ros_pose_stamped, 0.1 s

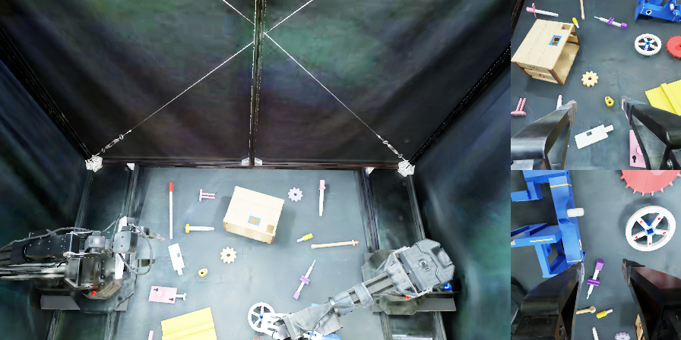R -150 -110 154, 1 -9 -100, 27 96 -8, 38. L 36 248 263, 9 -83 -55, -99 -5 -9, 46. Camera -214 21 1231, 45 -3 -89, 0 -100 3
right_pose: {position: {x: -0.1504, y: -0.1102, z: 0.1542}, orientation: {x: 0.134, y: 0.990, z: -0.045, w: 0.013}}
right_gripper: {position: 0.0381}
left_pose: {position: {x: 0.0358, y: 0.2477, z: 0.2626}, orientation: {x: 0.624, y: -0.622, z: 0.370, w: 0.294}}
left_gripper: {position: 0.0461}

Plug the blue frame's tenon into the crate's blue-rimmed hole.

right_pose: {position: {x: -0.2103, y: -0.1435, z: 0.1143}, orientation: {x: 0.084, y: 0.992, z: -0.047, w: 0.087}}
right_gripper: {position: 0.0377}
left_pose: {position: {x: 0.0358, y: 0.2476, z: 0.2628}, orientation: {x: 0.624, y: -0.622, z: 0.370, w: 0.295}}
left_gripper: {position: 0.0454}
